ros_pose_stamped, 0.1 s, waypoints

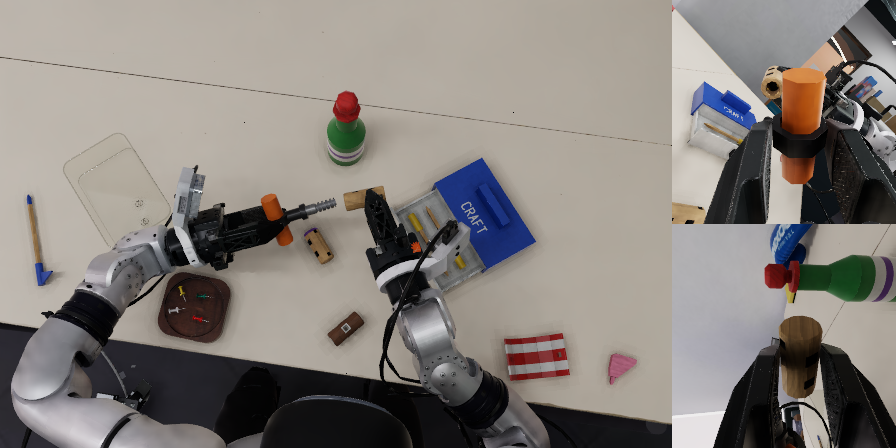R 331 -5 163, 88 44 -20, -13 -17 -98, 22. L 292 108 164, 35 -92 15, -69 -15 71, 28. Camera 88 7 970, 25 3 -97, 14 -99 0
right_pose: {position: {x: 0.3313, y: -0.0047, z: 0.1630}, orientation: {x: -0.676, y: 0.375, z: -0.358, w: 0.523}}
right_gripper: {position: 0.0217}
left_pose: {position: {x: 0.2919, y: 0.1080, z: 0.1642}, orientation: {x: 0.640, y: -0.131, z: 0.405, w: 0.639}}
left_gripper: {position: 0.0277}

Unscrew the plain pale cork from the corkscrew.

right_pose: {position: {x: 0.3386, y: 0.0021, z: 0.1300}, orientation: {x: -0.683, y: 0.395, z: -0.344, w: 0.509}}
right_gripper: {position: 0.0000}
left_pose: {position: {x: 0.2904, y: 0.1103, z: 0.1643}, orientation: {x: 0.622, y: -0.190, z: 0.450, w: 0.611}}
left_gripper: {position: 0.0000}
